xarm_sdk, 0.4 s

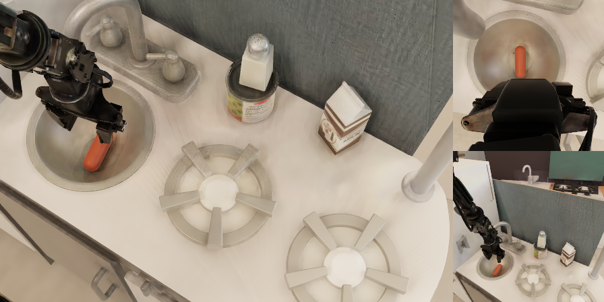R 260 104 69, 7 3 -100, 18 -98 -2, 44. Camera 46 -211 724, 37 22 -90, 52 -86 0
arm.set_servo_cartesian([259.7, 103.6, 68.8, -179.1, -4.2, 10.4])
arm.set_gripper_position(666)

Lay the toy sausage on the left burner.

arm.set_servo_cartesian([259.8, 117.0, 28.8, -179.4, -3.8, 10.6])
arm.set_gripper_position(674)
